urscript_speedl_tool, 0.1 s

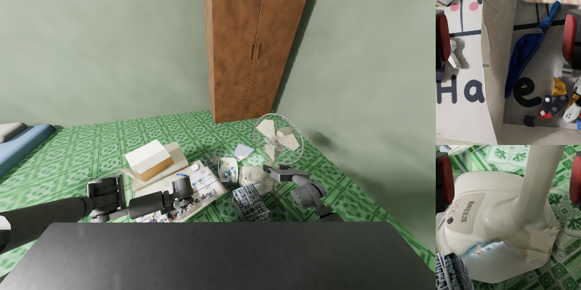R 421 800 559, 3 68 73, 100 -2 -2, 106. L -366 899 300, -51 83 23, 82 38 43, 106. Base. Camera 952, -1 70 71, 100 1 0

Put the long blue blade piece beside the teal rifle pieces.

speedl(in_tool([0.000, 0.000, 0.000, 0.00, 0.00, 0.00]), a=5) # right
rq_move(0) # right
speedl(in_tool([0.007, 0.018, -0.005, 0.00, 0.00, 0.00]), a=5) # left
rq_move(1) # left
set_base([0.000, 0.000, 0.00])
